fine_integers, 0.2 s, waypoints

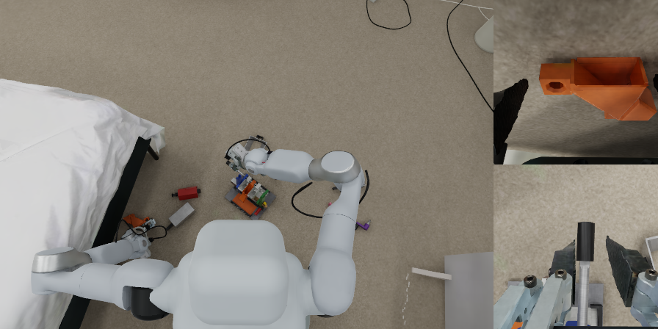R 533 64 173, 30 40 -87, 79 -61 0, 28. L 260 504 20, 44 24 -87, -48 88 0, 101. Camera 43 -14 1495, 34 0 -94, 1 -100 0
53338,6395,17315,-25391,-12525,-6804,2770,26013,50408,1951,-6526,25481,1737,10052

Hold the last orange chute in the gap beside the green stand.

53334,6384,17305,-25384,-12538,-6805,2825,26344,50722,1530,-6544,25456,1740,10074
